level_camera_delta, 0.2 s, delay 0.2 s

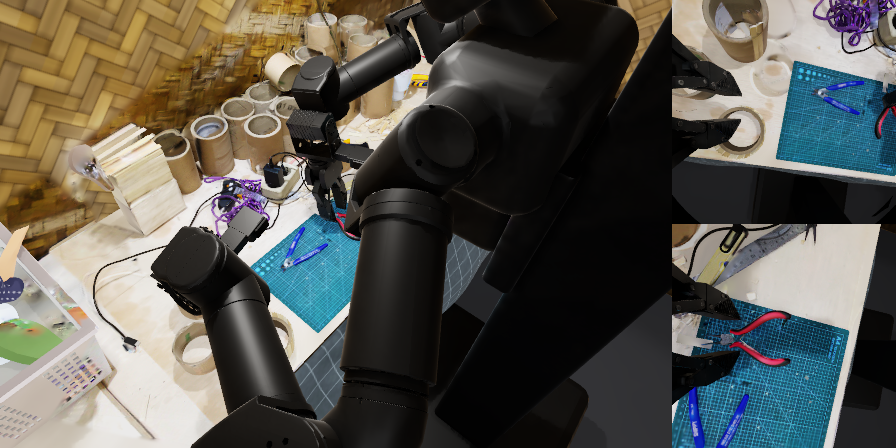R 1 844 695, 21 97 -11, -47 0 -88, 43. L -165 754 392, 14 97 21, 84 0 -54, 33. Camera 865, 0 79 62, 100 0 0

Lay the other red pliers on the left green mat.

R520442512498518500507 L500500500500500500501
